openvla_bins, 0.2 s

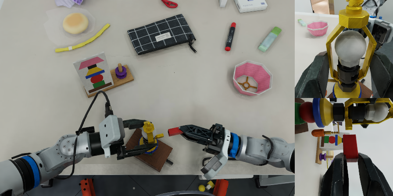R 86 78 563, -95 -27 14, -1 -44 -90, 18. L 5 82 524, 97 -14 21, 22 87 -43, 46. Camera 671, 0 -44 -90

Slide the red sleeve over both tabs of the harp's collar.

124 129 127 128 128 128 0 128 128 128 128 129 127 0
